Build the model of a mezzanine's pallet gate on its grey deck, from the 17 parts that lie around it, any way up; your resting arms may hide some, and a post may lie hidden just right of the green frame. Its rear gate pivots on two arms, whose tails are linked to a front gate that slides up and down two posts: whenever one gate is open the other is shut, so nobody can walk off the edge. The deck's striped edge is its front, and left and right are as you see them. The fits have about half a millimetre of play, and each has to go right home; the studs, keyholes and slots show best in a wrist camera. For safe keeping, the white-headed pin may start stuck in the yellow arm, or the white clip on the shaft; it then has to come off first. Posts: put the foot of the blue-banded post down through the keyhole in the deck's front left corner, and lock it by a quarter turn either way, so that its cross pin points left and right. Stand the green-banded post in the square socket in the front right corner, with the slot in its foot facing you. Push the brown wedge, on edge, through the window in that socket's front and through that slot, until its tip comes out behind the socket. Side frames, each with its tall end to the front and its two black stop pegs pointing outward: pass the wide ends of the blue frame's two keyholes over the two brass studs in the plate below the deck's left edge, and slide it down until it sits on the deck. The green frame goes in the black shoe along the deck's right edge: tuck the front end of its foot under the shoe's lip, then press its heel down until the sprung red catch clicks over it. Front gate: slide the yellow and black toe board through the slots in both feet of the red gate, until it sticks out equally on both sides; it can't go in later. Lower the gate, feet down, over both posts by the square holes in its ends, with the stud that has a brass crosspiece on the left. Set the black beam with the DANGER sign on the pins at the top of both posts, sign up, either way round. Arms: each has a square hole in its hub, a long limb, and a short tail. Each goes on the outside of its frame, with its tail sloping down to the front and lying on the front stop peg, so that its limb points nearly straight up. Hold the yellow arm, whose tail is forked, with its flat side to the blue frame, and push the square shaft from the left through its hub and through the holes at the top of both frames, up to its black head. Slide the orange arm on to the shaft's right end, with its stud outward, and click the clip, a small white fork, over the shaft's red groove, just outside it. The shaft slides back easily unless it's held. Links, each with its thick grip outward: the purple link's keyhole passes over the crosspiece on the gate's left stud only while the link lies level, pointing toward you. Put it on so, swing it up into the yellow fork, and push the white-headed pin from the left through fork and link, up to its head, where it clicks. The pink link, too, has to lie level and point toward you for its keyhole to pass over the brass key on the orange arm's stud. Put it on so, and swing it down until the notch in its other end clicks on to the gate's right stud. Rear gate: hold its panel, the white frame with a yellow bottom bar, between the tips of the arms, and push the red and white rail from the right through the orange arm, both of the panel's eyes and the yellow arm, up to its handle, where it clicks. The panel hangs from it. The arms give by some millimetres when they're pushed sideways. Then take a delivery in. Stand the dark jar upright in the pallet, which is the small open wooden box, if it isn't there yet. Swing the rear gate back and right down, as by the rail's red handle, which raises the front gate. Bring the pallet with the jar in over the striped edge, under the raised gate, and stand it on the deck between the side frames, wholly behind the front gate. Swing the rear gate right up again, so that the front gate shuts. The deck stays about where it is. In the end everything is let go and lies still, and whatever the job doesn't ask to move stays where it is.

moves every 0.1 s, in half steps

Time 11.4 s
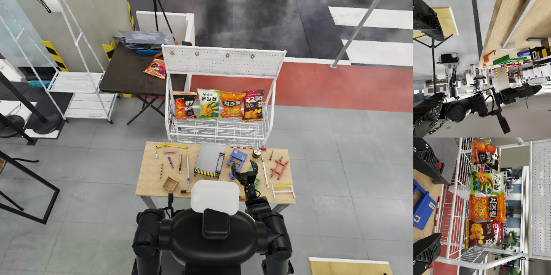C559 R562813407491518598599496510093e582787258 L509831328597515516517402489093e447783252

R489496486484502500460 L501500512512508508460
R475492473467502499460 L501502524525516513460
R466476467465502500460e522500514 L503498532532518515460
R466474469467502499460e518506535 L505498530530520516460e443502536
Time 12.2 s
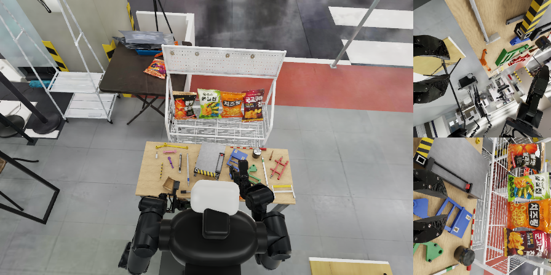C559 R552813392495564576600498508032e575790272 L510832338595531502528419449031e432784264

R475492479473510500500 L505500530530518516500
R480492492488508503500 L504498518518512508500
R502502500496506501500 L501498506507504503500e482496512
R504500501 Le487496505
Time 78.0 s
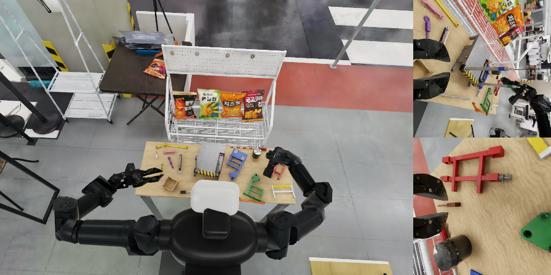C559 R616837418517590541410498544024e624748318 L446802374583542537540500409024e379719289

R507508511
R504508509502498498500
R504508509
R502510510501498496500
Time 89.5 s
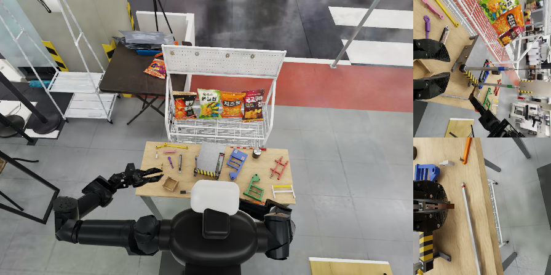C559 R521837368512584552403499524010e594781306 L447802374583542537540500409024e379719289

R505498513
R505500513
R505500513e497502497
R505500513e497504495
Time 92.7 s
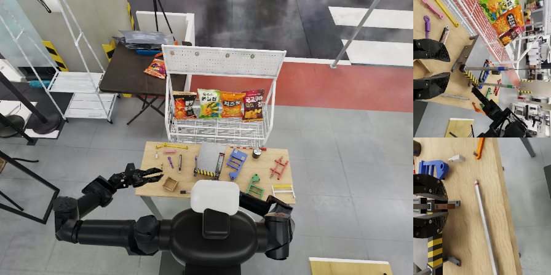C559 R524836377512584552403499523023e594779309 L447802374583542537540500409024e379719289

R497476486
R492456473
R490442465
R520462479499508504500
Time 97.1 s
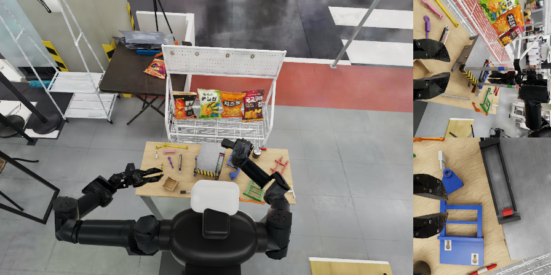C559 R558838402498600497546504589023e587764334 L447802374583542537540500409024e379719289

R495508503500504500500
R494506501
R496502501
hold
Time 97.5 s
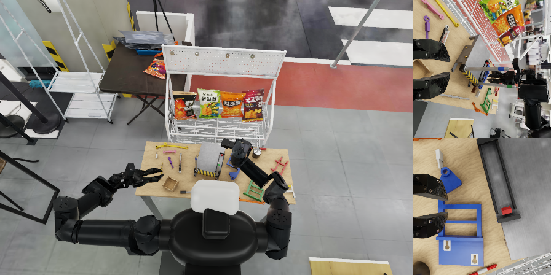C559 R558839403498600497547504588023e586764334 L447802374583542537540500409024e379719289

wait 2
R498512500500500500508
R498524500502500500508
R499526496500500498507
R499522494
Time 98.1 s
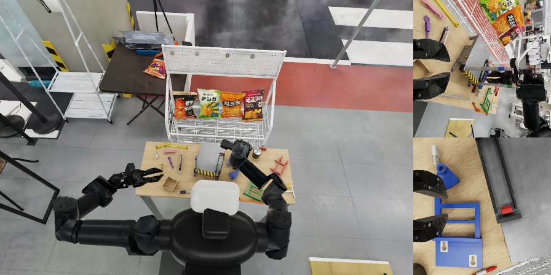C559 R558842403499600498547502588031e585765333 L447802374583542537540500409024e379719289

R498518498
R499518496
R499518496e504496501
R499518496e505496503
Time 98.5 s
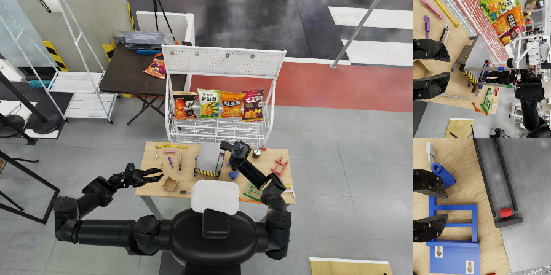C559 R557846403499600497547503588032e584765333 L447802374583542537540500409024e379719289

R506512501
R504506501
hold
hold
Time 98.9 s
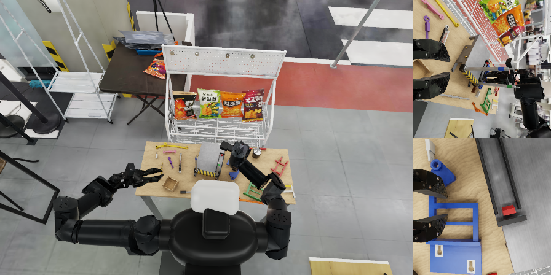C559 R558847403499600497547503588032e584765334 L447802374583542537540500409024e379719289

hold
hold
R500502500500500500468
R500500500500500500468
R500500500500500500477
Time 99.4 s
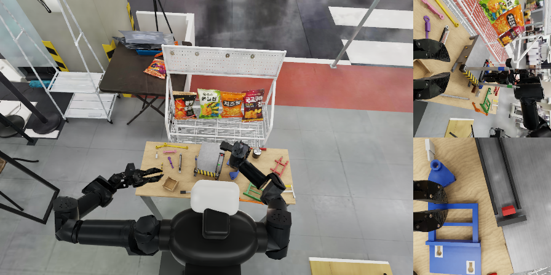C559 R558847403500600497547503588010e584765334 L447802374583542537540500409024e379719289

R500500500500500500491
R500500500500500500491
R500500500500500500491
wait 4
R498456498497506505491
R496410499492512510491
R499384513492516512491
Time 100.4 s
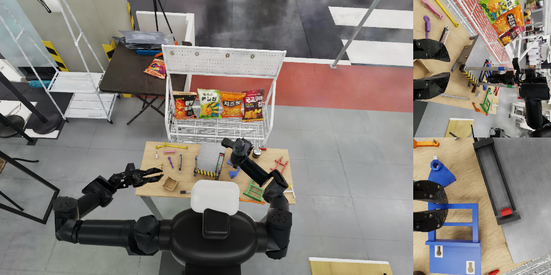C559 R556836401494599491552511585010e587760336 L447802374583542537540500409024e379719289

R497382513491520514491
R494388510488522517491e529424538
R494392510488524517491e527418537
R494400512489524517491
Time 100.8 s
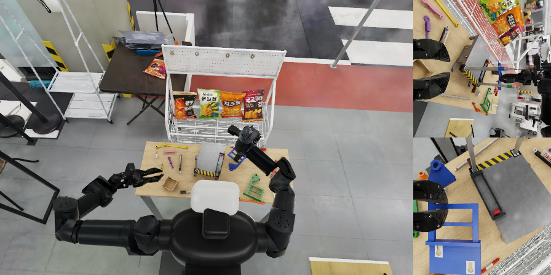C559 R553815401478596483562527573010e591747343 L447802374583542537540500409024e379719289

R485412507486524522491
R478434503487522525491
R474444504489520525491
R465456498488520527491
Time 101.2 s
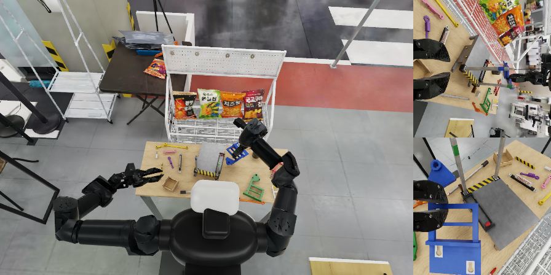C559 R547802401458588478565546560010e593740346 L447802374583542537540500409024e379719289

R464462502486516530491
R478478503494510518491
R495492503499504506491
hold
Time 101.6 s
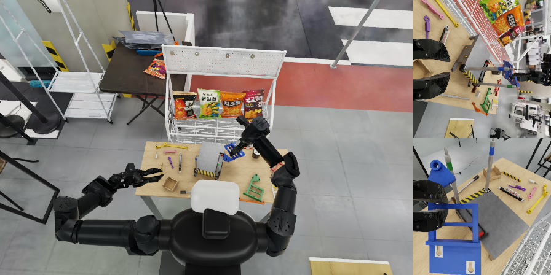C559 R544798401447582477563556555010e593740346 L447802374583542537540500409024e379719289

hold
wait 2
R515496501505500511491
R528492504511498522491
R538492506514498527491
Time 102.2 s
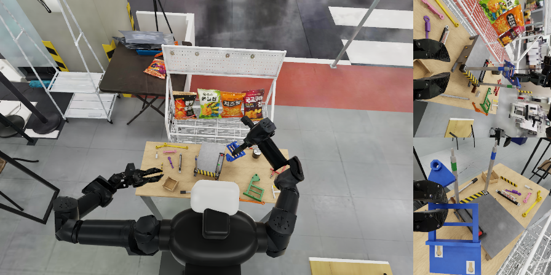C559 R546797401441578480558558557010e597743343 L447802374583542537540500409024e379719289

R531492503515498529491
R531492503513498528491e553514461
R533492503513498528491e554504465
R506452509504506519491
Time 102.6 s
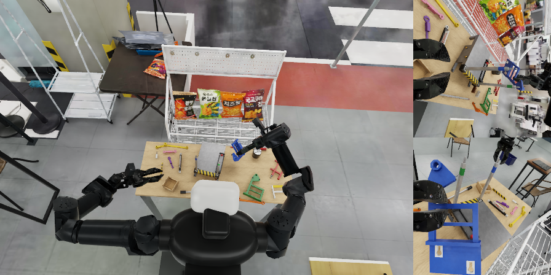C559 R553794402425565486544564563010e606746336 L447802374583542537540500409024e379719289

R471418507493512516491
R434396509490512519491
R429400512488514519491
R421412512485518522491e492454527
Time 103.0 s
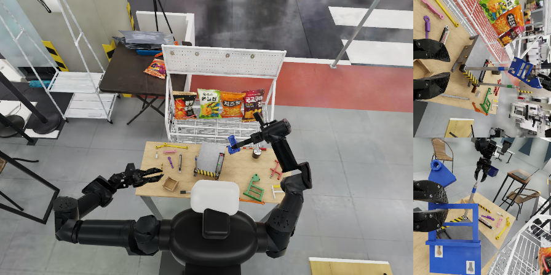C559 R541777403416553488540575553010e604743339 L447802374583542537540500409024e379719289

R415418513485520524491e507436521
R420434516481524525491e506448517
R411438516480526527491e493474514
R420448516481524525491e486494509
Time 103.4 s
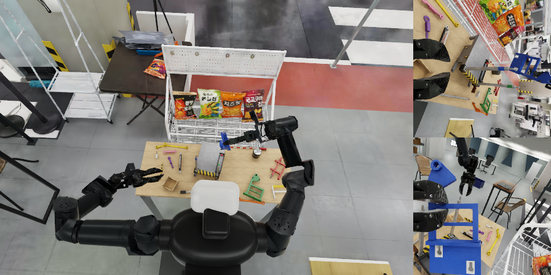C559 R528769404410542493535583542010e604738341 L447802374583542537540500409024e379719289

R418468517479524525491
R418490519479522525491
R438510508483516522491
R448528506486514518491e496542482
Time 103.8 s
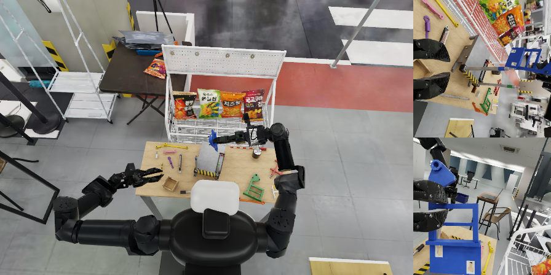C559 R513766407403526502525593528010e598746341 L447802374583542537540500409024e379719289

R449538510488514517491e501538479
R447562502486512511491
R448562497487510513491
R449558499487510515491
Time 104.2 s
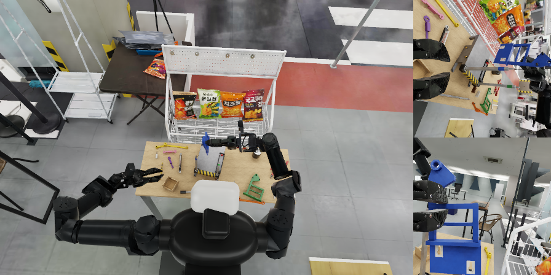C559 R503776409402516509518597518010e596755337 L447802374583542537540500409024e379719289

R451558503489512513491
R469540501492508508491
R473540500494506508491
R469548507494508510491e478518495
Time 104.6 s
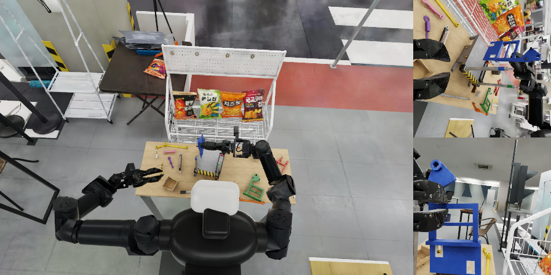C559 R497785410402509515511599512010e591761334 L447802374583542537540500409024e379719289

R459568499490508510491
R472550496493504506491
R475548498493504506491
R475550506494506508491
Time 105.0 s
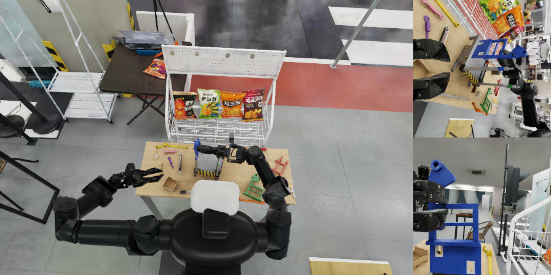C559 R492793410402505518506600508010e587764333 L447802374583542537540500409024e379719289

R471558498491506506491
R477550499493506504491
R492540500495504503491
R500534498
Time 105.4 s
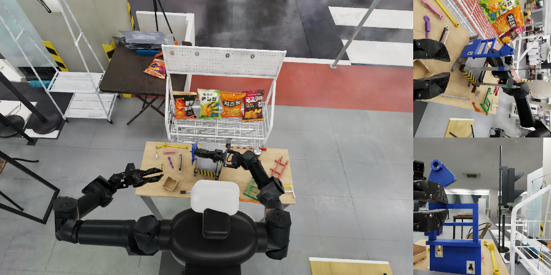C559 R488804410402501521502600502010e580766334 L447802374583542537540500409024e379719289

R504528499498502502491
R502518500
R502518498
R502514500498502500491
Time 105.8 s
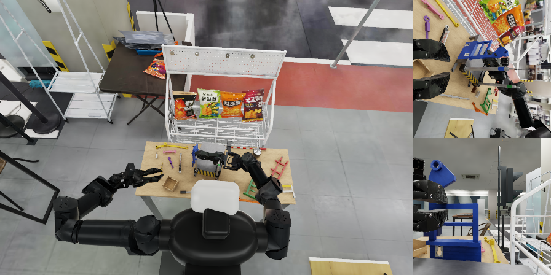C559 R489808410403500522501600501010e578766334 L447802374583542537540500409024e379719289

R500512502
R500514500
R500514498498500500491
R500504500
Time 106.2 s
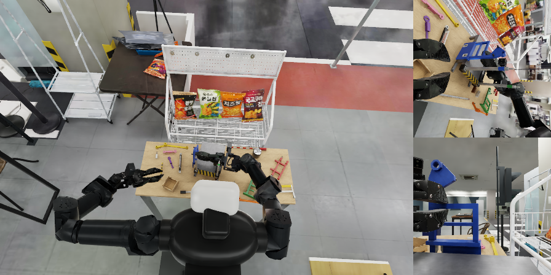C559 R489811409403500523500600500010e577766335 L447802374583542537540500409024e379719289

hold
hold
hold
R502502502
R509502502
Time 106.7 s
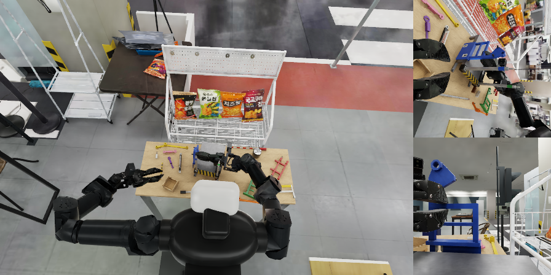C559 R490811409403500523500600500010e577765335 L447802374583542537540500409024e379719289

R507500503
hold
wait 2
R504500501502500498491
R506502501
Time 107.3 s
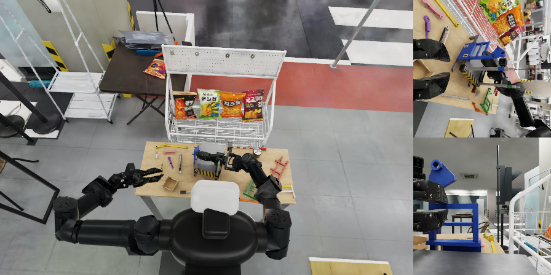C559 R491811410403501523501600501010e577765335 L447802374583542537540500409024e379719289

R506500499
R505500497
R505502497
R508502498
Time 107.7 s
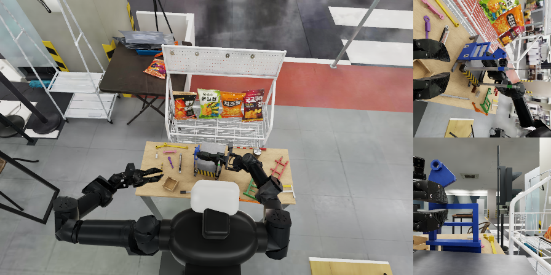C559 R491811409403501523501600501010e579765335 L447802374583542537540500409024e379719289

R512504499
R516504498
R500500500
R500500500
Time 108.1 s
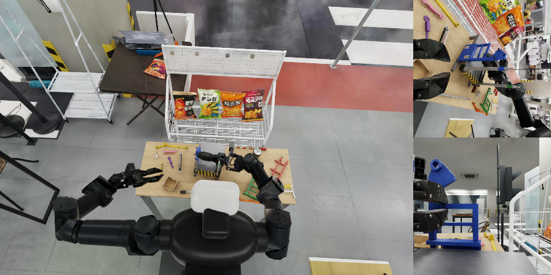C559 R493811409403501523501600501010e580766334 L447802374583542537540500409024e379719289

hold
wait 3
R502500500
R506498501498500498491
R504498501
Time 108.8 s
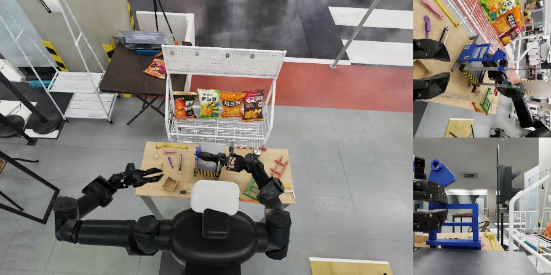C559 R493811409403502523502600500010e580766334 L447802374583542537540500409024e379719289

hold
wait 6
R502502500
R502504500
R502506500
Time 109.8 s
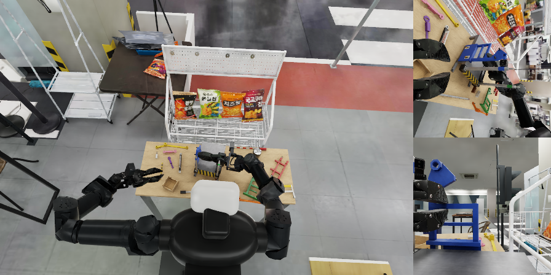C559 R493811409403501523501600500010e580766334 L447802374583542537540500409024e379719289

R502510500
R498512500
R498514500
R498514500
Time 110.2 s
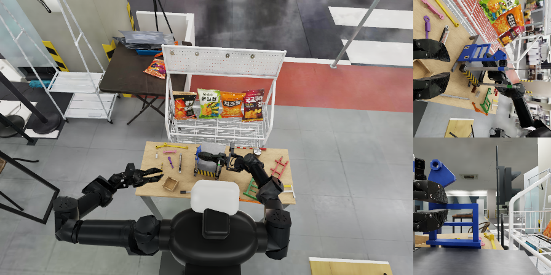C559 R494811409403500523500600500010e579765335 L447802374583542537540500409024e379719289

R498516498
R496518499
R500500500500500500491
R500500500
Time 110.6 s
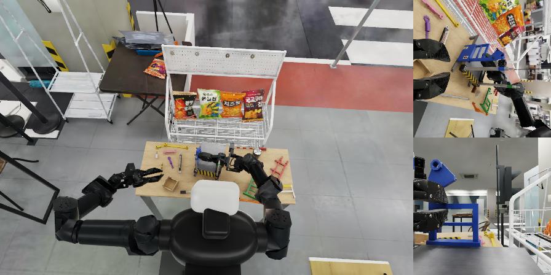C559 R493813409403500523500600500010e578765335 L447802374583542537540500409024e379719289

hold
hold
hold
hold
